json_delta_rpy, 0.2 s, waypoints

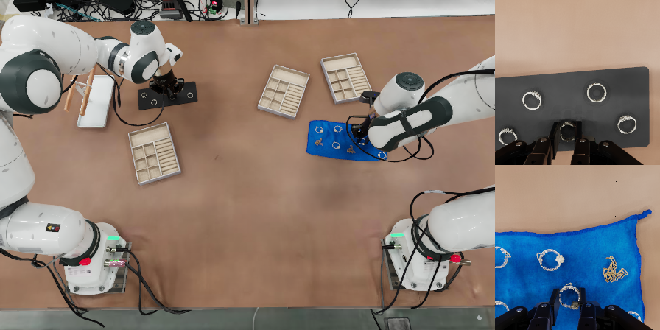R 362 -413 29, -1 -1 -100, -16 -99 1, 26. L 576 322 22, 1 0 -100, 8 -100 0, 21. Camera -113 14 1035, 35 1 -93, -1 -100 -1

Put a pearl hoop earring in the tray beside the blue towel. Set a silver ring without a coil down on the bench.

{"right": {"position": {"x": 54.4, "y": 17.1, "z": 44.5}, "rotation": {"roll": 0.4, "pitch": -0.3, "yaw": 5.8}, "grip": 0.00}, "left": {"position": {"x": -31.1, "y": -70.9, "z": 33.1}, "rotation": {"roll": 0.0, "pitch": 0.7, "yaw": 0.1}, "grip": 0.00}}
